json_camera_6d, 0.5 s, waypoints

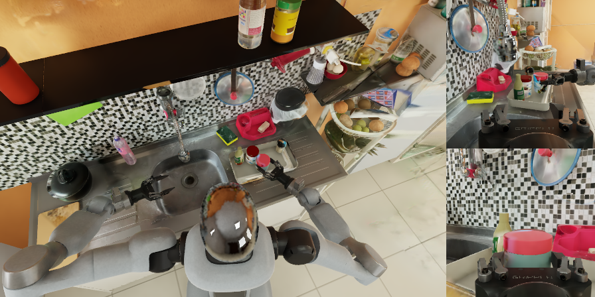R 200 67 1333, -70 -58 42, 71 -60 36, 68. L -237 149 1137, 84 -32 43, 51 72 -47, 66. Camera 1243, -2 -54 -84
{"right": {"position": [0.200, 0.067, 1.333], "rotation": [-0.044, -0.553, -0.832, 0.714, -0.600, 0.360], "gripper": 0.068}, "left": {"position": [-0.237, 0.149, 1.137], "rotation": [0.162, -0.619, -0.768, 0.511, 0.719, -0.471], "gripper": 0.066}}

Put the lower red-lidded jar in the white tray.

{"right": {"position": [0.200, 0.076, 1.341], "rotation": [-0.045, -0.558, -0.829, 0.716, -0.597, 0.363], "gripper": 0.052}, "left": {"position": [-0.237, 0.149, 1.137], "rotation": [0.163, -0.618, -0.769, 0.511, 0.720, -0.470], "gripper": 0.066}}
